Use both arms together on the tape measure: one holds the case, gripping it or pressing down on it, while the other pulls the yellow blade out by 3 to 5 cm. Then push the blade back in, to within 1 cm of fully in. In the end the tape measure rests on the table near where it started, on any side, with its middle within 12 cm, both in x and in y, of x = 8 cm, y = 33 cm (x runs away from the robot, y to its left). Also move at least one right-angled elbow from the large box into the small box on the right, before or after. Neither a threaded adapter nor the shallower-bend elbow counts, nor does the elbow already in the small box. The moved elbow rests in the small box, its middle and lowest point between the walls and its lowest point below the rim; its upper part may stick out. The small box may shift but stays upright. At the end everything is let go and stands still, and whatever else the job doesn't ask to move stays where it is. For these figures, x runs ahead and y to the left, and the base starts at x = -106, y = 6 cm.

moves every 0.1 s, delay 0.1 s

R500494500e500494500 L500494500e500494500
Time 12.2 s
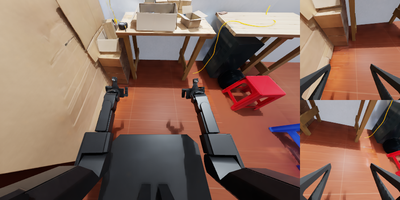C560 R573631349510554584598482500099e579606232 L439630351494554584599511500100e431607234

R499485501e499487501 L498487500e500486500
R499479501e499480501 L498480500e500480500
R500473501e499474501 L498474500e500474500
R499469501e499470501 L498470500e500470500
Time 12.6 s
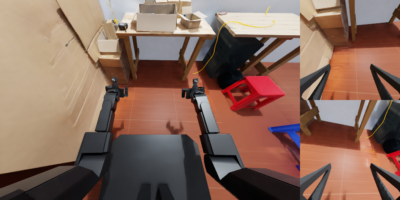C560 R573631349510554584598482500099e579606232 L439630351494554584599511500100e431607234

R500465501e499466501 L499466500e500466500
R499461502e499462501 L498461500e500462500
R499456503e499458501 L499458501e500458500
R499456502e499454500 L498458501e500454500
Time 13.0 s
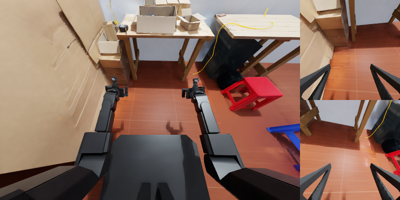C560 R573630349510555583598482500099e579606232 L439628351494555584599511500100e431607234

R500456502e499450500 L498459501e501450500
R500456502e498447500 L498459501e502447499
R500456502e496443499 L498458501e503443499
R500456502e495440499 L498458501e504439498
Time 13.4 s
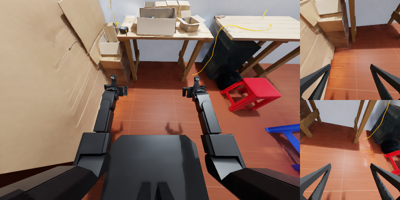C560 R573626349510555583598482500099e580606232 L439625350494555583599511500100e430607234

R500455503e494436499 L498457502e505436498
R500462503e493439499 L499464502e507439498
R500468504e491443499 L499470503e508442498
R500466503e491439499 L499468503e508438498
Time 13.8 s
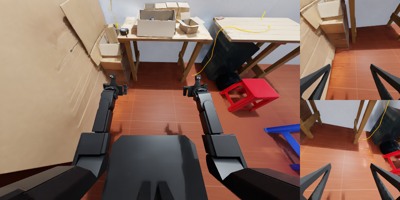C560 R573623349510555583598482500099e581606232 L439622350494555583599511500100e429606234

R500470502e491442499 L498472502e508441498
R500466503e491438499 L499467502e508437498
R500469503e491441499 L498471502e508440498
R500465503e491437499 L498466503e508436498
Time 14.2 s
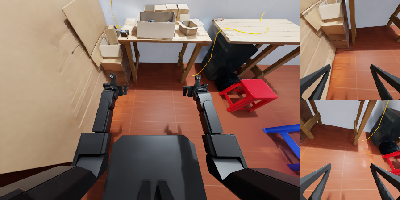C560 R573623349510555583598482500099e581606232 L439622350494555583599511500100e429606234

R500468503e491440499 L498469502e508439498
R500470503e490443499 L498472503e508442498
R500467503e490439499 L498468503e508438498
R500470502e491442499 L498471502e508441498
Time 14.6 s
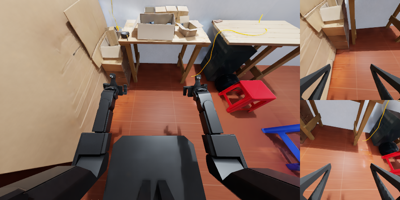C560 R573623349510554583598482500099e581606232 L439622350494554584599511500100e429606234

R500466503e490438499 L498467502e508437498
R500469502e491441499 L498471502e508440498
R500465503e490437499 L498466503e508436498
R500468503e490440499 L498469502e508439498
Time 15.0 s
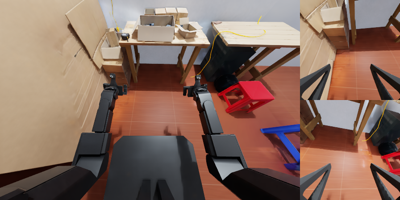C560 R573623349510555583598482500099e581606232 L439622350494555583599511500100e429606234

R500470503e490443499 L498472503e508442498
R500467503e491439499 L498468503e508438498
R500471502e491442499 L498471502e508441498
R500466503e491438499 L498467502e508437498
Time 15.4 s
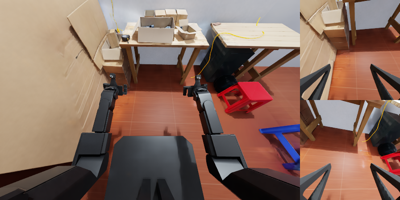C560 R573623349510554583598482500099e581606232 L439622350494554584599511500100e429606234

R500469502e491441499 L498471502e508440498
R500465503e490437499 L498466503e508436498
R500468503e491440499 L498469502e508439498
R500470503e490443499 L498472503e508442498
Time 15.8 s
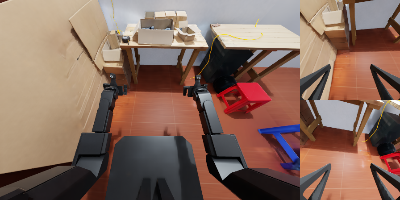C560 R573623348510555583598482500099e581606232 L439622350494555583599511500100e429606234

R500467503e491439499 L498468503e508438498
R500471502e491442499 L498471502e508441498
R500466503e490438499 L498467502e508437498
R500470502e491441499 L498471502e508440498
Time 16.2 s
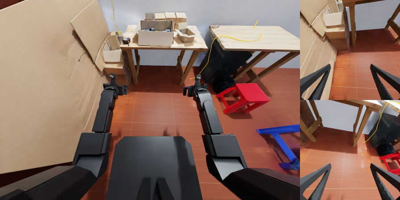C560 R573623349510555583598482500099e581606232 L439622350494555584599511500100e429606234

R500465503e490437499 L498466503e508436498
R500468503e491440499 L498469502e508439498
R500471503e490443499 L498472503e508442498
R500467503e491439499 L498468503e508438498
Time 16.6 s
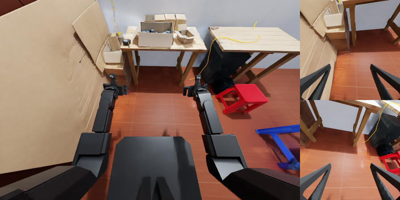C560 R573623349510555583598482500099e581606232 L439622350494555583599511500100e429606234

R501471502e491442499 L498472502e508441498
R500466502e491438499 L498467502e508437498
R500470502e490441499 L498471502e508440498
R500465503e491437499 L498466503e508436498
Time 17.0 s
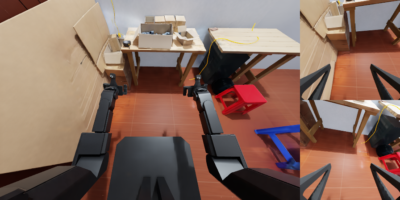C560 R573623349510555583598482500099e581606232 L439622350494555583599511500100e429606234

R500468503e491440499 L498469502e508439498
R500471503e490443499 L498472503e508442498
R500467503e490439499 L498468503e508438498
R501471502e491442499 L498471502e508441498
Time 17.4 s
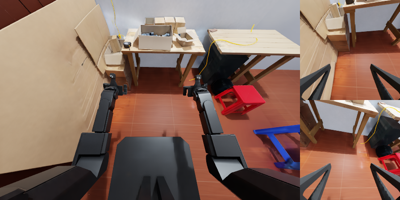C560 R573623349510554583598482500099e581606232 L439622350494554584599511500100e429606234

R501466503e491438499 L498467502e508437498
R501470502e491441499 L498471502e508440498
R500465503e490437499 L498466503e508436498
R500468503e490440499 L498469502e508439498
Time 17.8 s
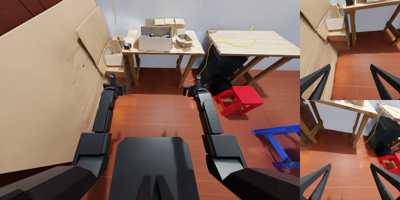C560 R573623349510555583598482500099e581606232 L439622350494555583599511500100e429606234

R500471503e490443499 L498472503e508442498
R500467503e491439499 L498468503e508438498
R501471502e491442499 L498472502e508441498
R500467502e490438499 L498467502e508437498
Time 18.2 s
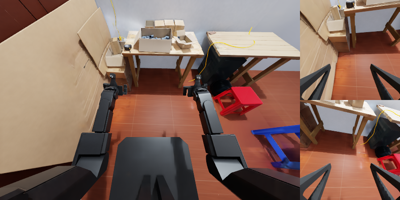C560 R573623349510554583598482500099e581606232 L439622350494554584599511500100e429606234

R500470502e490441499 L498471502e508440498
R501465503e491437499 L498466502e508436498
R500469503e490440499 L498470502e508439498
R500471503e490443499 L498472503e508442498
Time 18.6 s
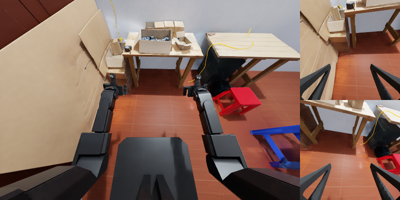C560 R573623349510555583598482500099e581606232 L439622350494555583599511500100e429606234

R500467503e491439499 L498468503e508438498
R500471502e491442499 L498472502e508441498
R500467502e490438499 L498467502e508437498
R500470502e491441499 L498471502e508440498
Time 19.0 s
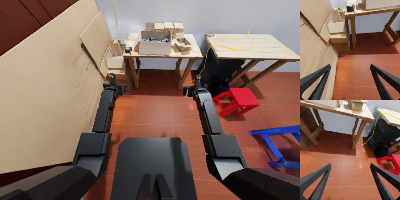C560 R573623349510555583598482500099e581606232 L439622350494554584599511500100e429606234

R500465503e491437499 L498467502e508436498
R500468503e490440499 L498470502e508439498
R500471503e490443499 L498472503e508442498
R501467503e491439499 L498469503e508438498
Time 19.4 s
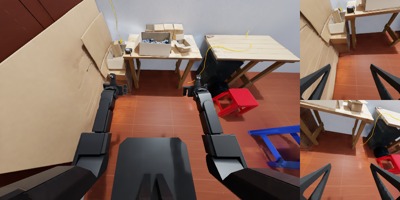C560 R573623348510555583598482500099e581606232 L439622350494555583599511500100e429606234

R501471502e491442499 L498472502e508441498
R501467502e491438499 L498467502e508437498
R501470502e490441499 L498471502e508440498
R500465503e491437499 L498467503e508436498
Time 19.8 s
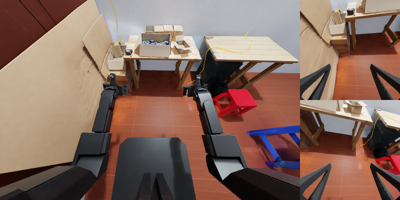C560 R573623349510555583598482500099e581606232 L439622350494555584599511500100e429606234

R501468503e491440499 L498470502e508439498
R500471503e490443499 L498472503e508442498
R500467503e490439499 L498469502e508438498
R501471502e491442499 L498472502e508441498
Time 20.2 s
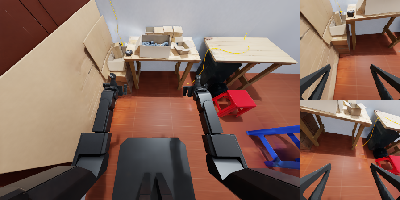C560 R573623349510554583598482500099e581606232 L439622350494554584599511500100e429606234

R501467503e490438499 L498468502e508437498
R501470502e491441499 L498471502e508440498
R501465503e490437499 L498467502e508436498
R501469503e491440499 L498470502e508439498
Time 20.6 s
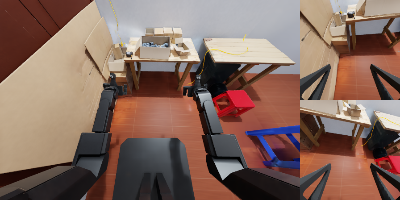C560 R573623349510555583598482500099e581606232 L439622350494555583599511500100e429606234

R501471503e490443499 L498472503e508442498
R501467503e491439499 L498469503e508438498
R501470502e491442499 L497472502e508441498
R501467503e490438499 L498467502e508437498
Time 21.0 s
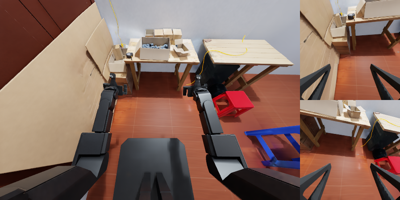C560 R573623349510554583598482500099e581606232 L439622350494554584599511500100e429606234

R501470502e491441499 L497471502e508440498
R501465503e490437499 L498467503e508436498
R501469503e491440499 L498470502e508439498
R501471503e490443499 L498472503e508442498
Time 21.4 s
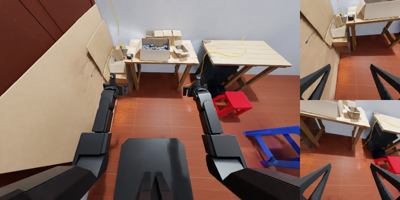C560 R573623349510555583598482500099e581606232 L439622350494555583599511500100e429606234

R501467503e491439499 L498469502e508438498
R501471502e491442499 L498472502e508441498
R501467503e490438499 L498468502e508437498
R501470502e491441499 L498471502e508440498
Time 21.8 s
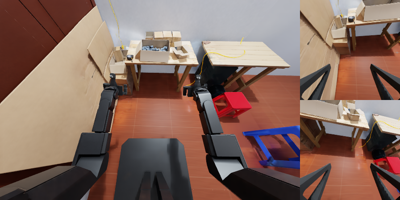C560 R573623349510554583598482500099e581606232 L439622350494554584599511500100e429606234

R501466503e490437499 L498467502e508436498
R501469503e490440499 L498470502e508439498
R501471503e490443499 L498473503e508442498
R501470503e490442499 L498472503e508441498
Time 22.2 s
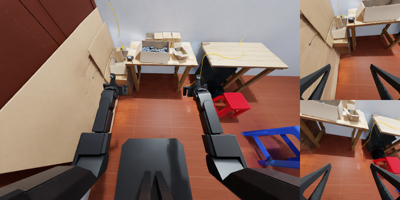C560 R573623349510555583598482500099e581606232 L439622350494555584599511500100e429606234

R501473502e491445499 L498475502e508444498
R501476502e491448499 L498477502e508447498
R501480502e491451499 L498480501e508450498
R501484501e491454499 L498484501e508453498
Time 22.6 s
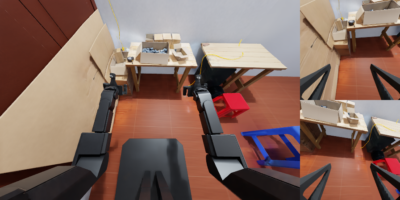C560 R573623349509553584598482500099e581606232 L439622351494553585599511500100e429606234

R501485500e491457499 L497485500e507456498
R501485500e492459499 L498486500e507459498
R500484500e492462499 L498484500e507462498
R500484500e492465499 L500484500e507465498
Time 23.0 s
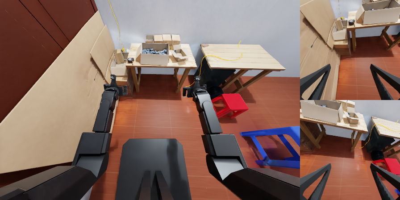C560 R573626349510554584598482500099e581606232 L438625351494554584599512499100e429607234

R499484500e493468499 L500484500e505467499
R499484500e495471499 L500484499e504470499
R500484500e496473499 L499484499e503473499
R500483500e497476499 L500484500e503476499
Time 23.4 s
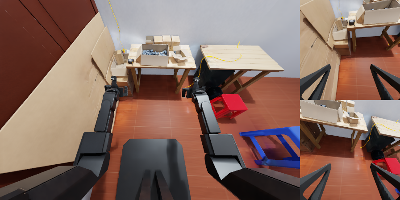C560 R573629349510554584598482500099e580606232 L438627351494554584599512500100e430607234

R500484500e498478499 L500484500e502478500
R500484500e499481500 L500484500e501481500
R500486500e499484500 L500486500e500484499
R500488500e499487500 L500488500e500487499
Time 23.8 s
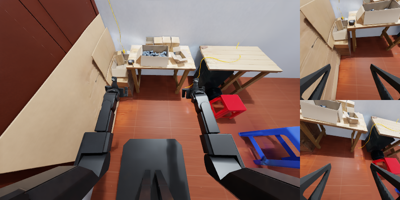C560 R573630349510554583598482500099e579606232 L438629351494554584599511500100e431607234

R499491501e499490500 L500491500e500490499
R499494501 L500495500
R499496501 L501496500
R499498500 L500498500
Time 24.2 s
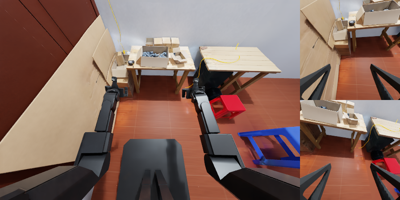C560 R573630349510554583598482500099e579606232 L438629351494554584599511500100e431607234

R499498500 L501498501
R499497501 L500498501
R499497501 L501498501
R499498501 L501498500
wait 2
B505500499
B510500499
B515501500
B519501500
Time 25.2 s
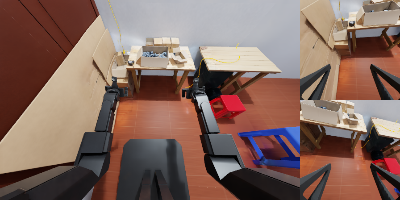C560 R573630349510554584598482500099e579606232 L438629351494554584599511500100e431607234

B520501499
B521501500
B520502500
B520502500
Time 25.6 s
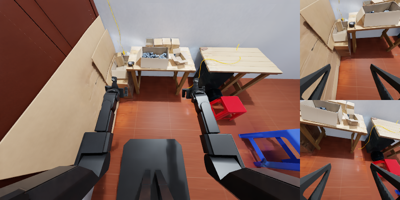C560 R573630349510554584598482500099e579606232 L438629351494554584599511500100e431607234

B520502500
B520502500
B520502500
B520502500
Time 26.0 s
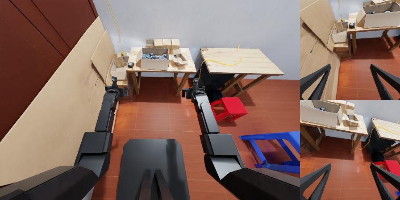C560 R573630349510554584598482500099e579606232 L438629351494554584599511500100e431607234

B520502500
B520502500
B520502500
B520502500
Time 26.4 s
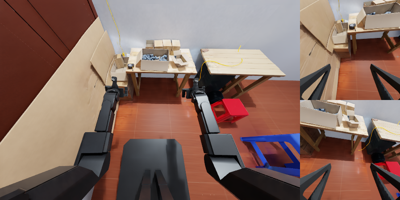C560 R573630349510554584598482500099e579606232 L438629351494554584599511500100e431607234

B520502500
B520503500
B520503500
B520503500
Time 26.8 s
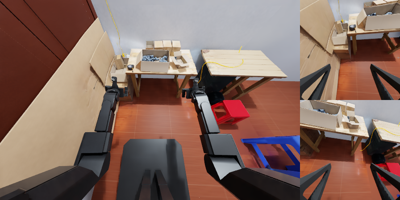C560 R573630349510554584598482500099e579606232 L438629351494554584599511500100e431607234

B521502500
B521502500
B521502500
B520502500
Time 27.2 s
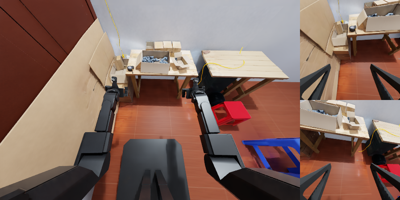C560 R573630349510554584598482500099e579606232 L438629351494554584599511500100e431607234

B520502500
B520502500
B520502500
B520502500
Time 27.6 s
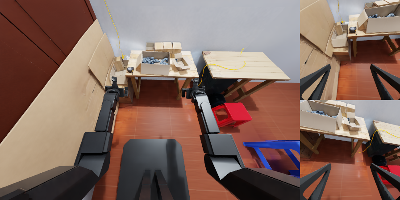C560 R573630349510554584598482500099e579606232 L438629351494554584599511500100e431607234

B520502500
B520502500
B520502500
B520503500
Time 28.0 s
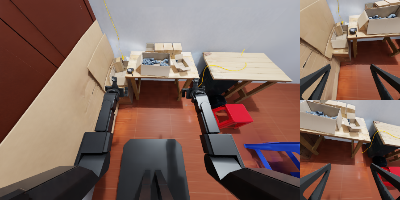C560 R573630349510554584598482500099e579606232 L438629351494554584599511500100e431607234

B520503500
B520503500
B520502500
B520502500
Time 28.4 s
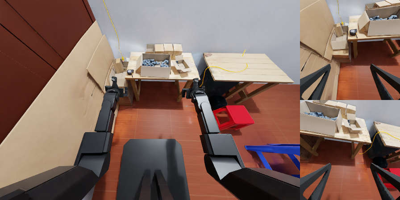C560 R573630349510554584598482500099e579606232 L438629351494554584599511500100e431607234

B520502500
B520502500
B520502500
B520502500
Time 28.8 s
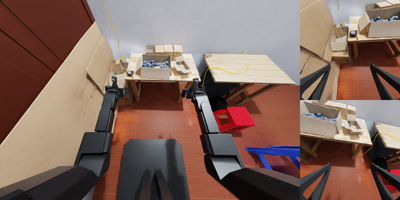C560 R573630349510554584598482500099e579606232 L438629351494554584599511500100e431607234

B520502500
B520502500
B520502500
B520502500
